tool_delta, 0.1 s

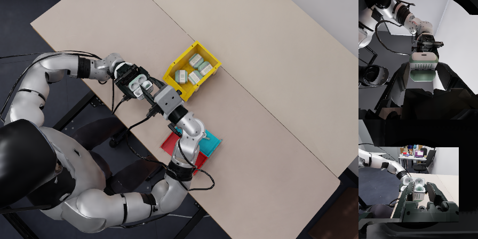R -84 608 194, -69 9 72, 72 -3 69, 26. L -102 631 189, 60 -50 -63, 73 3 68, 53. Camera 838, -1 99 17, 100 1 0

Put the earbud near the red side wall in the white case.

R503500489500498500499 L500500500500500500459
